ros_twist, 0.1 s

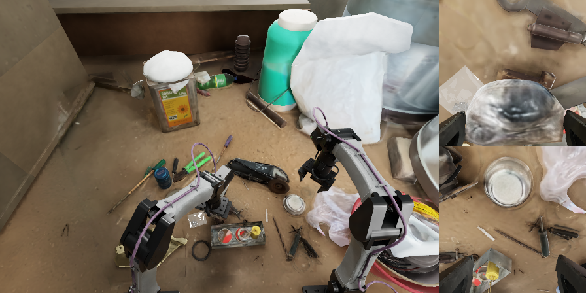R 340 -282 201, -8 8 -99, -71 -70 0, 65. L 296 86 90, 6 -4 -100, -37 -93 1, 76. Camera -61 72 916, 64 -2 -77, -3 -100 -1

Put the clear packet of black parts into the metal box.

right_twist: {linear: {x: 0.000, y: 0.000, z: 0.000}, angular: {x: 0.00, y: 0.00, z: 0.00}}
right_gripper: {position: 0.065}
left_twist: {linear: {x: -0.110, y: -0.060, z: -0.009}, angular: {x: 0.01, y: -0.03, z: 0.42}}
left_gripper: {position: 0.071}
